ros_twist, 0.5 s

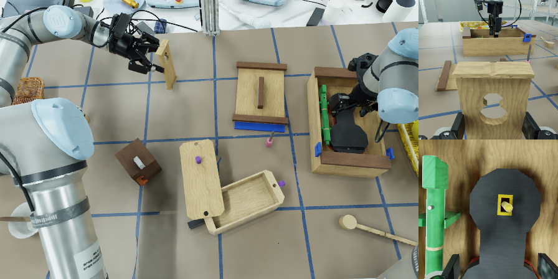R 584 -415 61, 2 2 -100, -3 -100 -2, 84. L 765 153 138, -23 -90 -37, -97 25 1, 64. Camera 174 -3 817, 41 3 -91, -3 -100 -4

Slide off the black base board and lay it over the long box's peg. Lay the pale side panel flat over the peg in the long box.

right_twist: {linear: {x: -0.053, y: 0.280, z: 0.206}, angular: {x: 0.38, y: -0.28, z: 0.29}}
right_gripper: {position: 0.084}
left_twist: {linear: {x: 0.000, y: 0.000, z: 0.000}, angular: {x: 0.00, y: 0.00, z: 0.00}}
left_gripper: {position: 0.024}
